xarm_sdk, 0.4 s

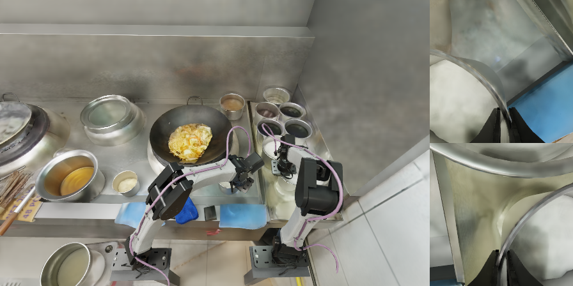R 344 -337 118, 20 -13 -97, -10 -99 11, 6. L 281 -135 140, 29 -16 -94, -64 -76 -7, 6. Camera -128 -9 917, 64 -2 -77, -2 -100 1
right.set_servo_cartesian([344.3, -337.5, 117.7, 173.3, -12.4, -4.1])
right.set_gripper_position(54)
left.set_servo_cartesian([280.9, -135.1, 140.1, -175.9, -18.9, -41.4])
left.set_gripper_position(60)

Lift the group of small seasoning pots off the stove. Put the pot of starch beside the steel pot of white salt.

right.set_servo_cartesian([351.0, -332.5, 99.3, 175.0, -13.3, -3.5])
right.set_gripper_position(0)
left.set_servo_cartesian([290.0, -142.6, 77.0, -174.9, -17.6, -42.1])
left.set_gripper_position(0)
